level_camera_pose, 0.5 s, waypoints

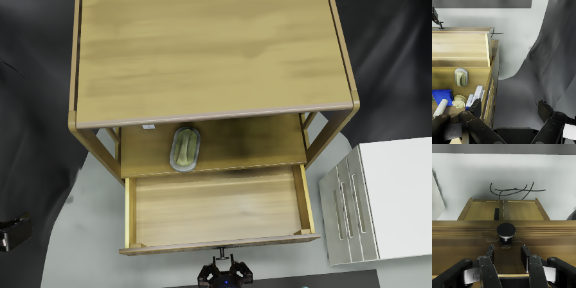R 21 1038 43, -4 82 57, -100 1 -9, 44. L -349 596 87, -3 89 46, -100 0 -7, 87. Camera 1170, 0 94 34, 100 0 0
R505759261496582557400501491044 L413649272497589546400500493087

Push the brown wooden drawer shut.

R505764267496582557400501491044
